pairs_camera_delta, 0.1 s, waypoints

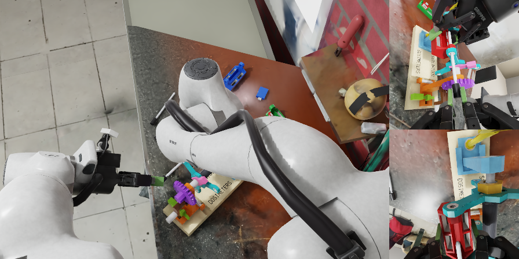R 7 61 1181, -2 53 85, 73 59 -36, 45. L -91 127 1104, 89 11 44, 45 -6 -89, 13. Camera 1208, 0 -51 -86

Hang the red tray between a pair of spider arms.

R: position x=+1 y=+0 z=+1 rotation rx=+0.2 ry=-0.1 rz=-0.7 grip=-40 | L: position x=+6 y=-6 z=+6 rotation rx=-0.4 ry=-0.4 rz=+0.4 grip=-13
